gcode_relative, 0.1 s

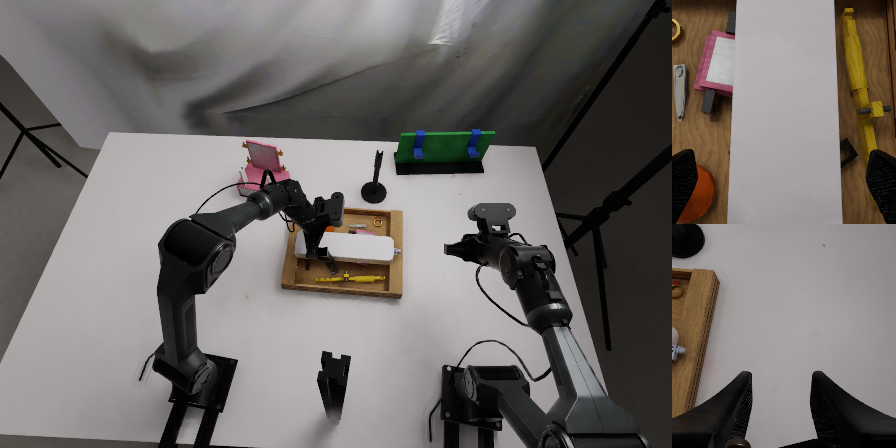R 270 -281 215, 59 4 -81, 6 -100 -1, 34. L 332 27 83, -4 -49 -87, -100 4 3, 100. Camera -119 -6 930, 51 2 -86, 5 -100 0

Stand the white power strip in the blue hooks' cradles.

T1 G91 G1 X0.0 Y0.0 Z0.0 A0.0 B0.0 C0.0 S34.1
T2 G91 G1 X-0.7 Y-1.5 Z-3.1 A-0.2 B0.2 C-0.1 S99.8
